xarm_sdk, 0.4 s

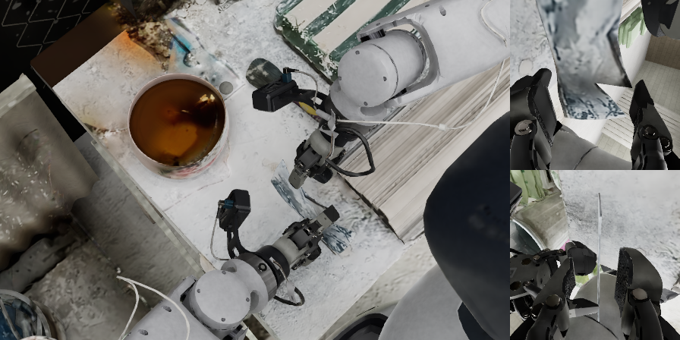R 352 -42 168, 1 50 -87, 1 -87 -50, 36. L 283 -16 136, 0 -86 -50, -1 -50 86, 63. Camera 173 219 1194, 22 -20 -96, -67 -74 0
right.set_servo_cartesian([351.8, -41.8, 167.9, -150.2, -0.7, 0.2])
right.set_gripper_position(254)
left.set_servo_cartesian([282.5, -15.8, 136.3, 120.3, -0.2, -0.3])
left.set_gripper_position(444)

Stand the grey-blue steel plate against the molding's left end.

right.set_servo_cartesian([352.4, -36.4, 155.5, -150.3, -0.5, 0.1])
left.set_servo_cartesian([283.9, -15.0, 136.2, 120.2, -0.3, -0.1])
left.set_gripper_position(151)
